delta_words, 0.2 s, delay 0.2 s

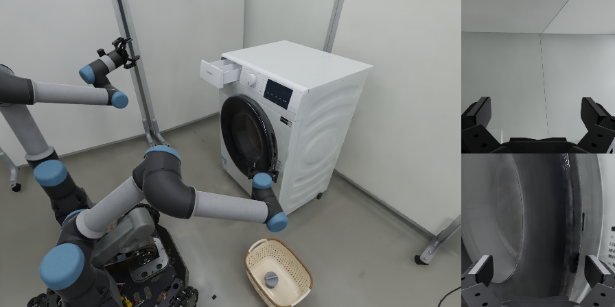R 167 797 886, 18 0 98, 98 0 -18, 85. L -501 352 1306, 58 -21 79, -12 -98 -17, 84. Camera 1245, 0 63 78, 100 0 0

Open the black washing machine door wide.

R left 2 away 10 tipaway 0 open 1 L right 0 tipaway 0 open 1
